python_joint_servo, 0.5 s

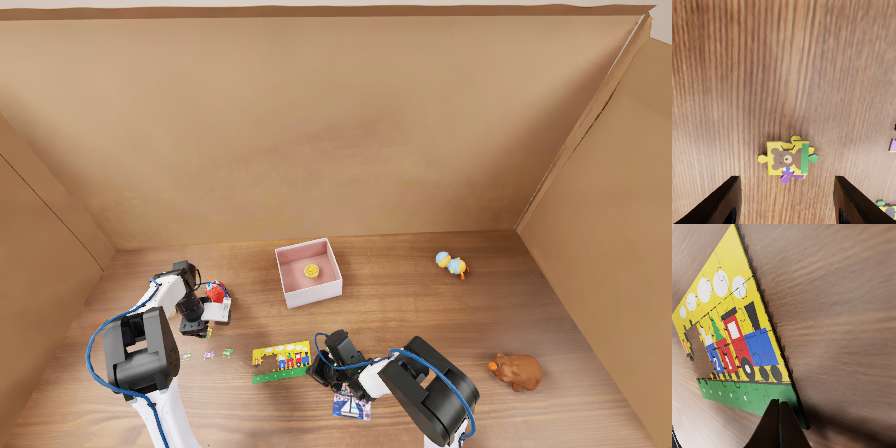R joints 38 105 33 25 -22 69, 259 32 14, 26 68 -68, -27 -63 -73, 2. L joints 14 125 92 -58 -1 100, 392 352 36, -2 0 -100, -100 -9 2, 46. Camera -47 -32 909, 70 -3 -72, -6 -100 -1
right.servo_j([0.667, 1.828, 0.573, 0.428, -0.390, 1.206])
right.gripper.move(0.002)
left.servo_j([0.250, 2.174, 1.611, -1.019, -0.016, 1.739])
left.gripper.move(0.046)

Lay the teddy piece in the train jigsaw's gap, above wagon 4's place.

right.servo_j([0.668, 1.832, 0.570, 0.422, -0.378, 1.206])
right.gripper.move(0.003)
left.servo_j([0.248, 2.194, 1.582, -0.972, -0.015, 1.737])
left.gripper.move(0.047)
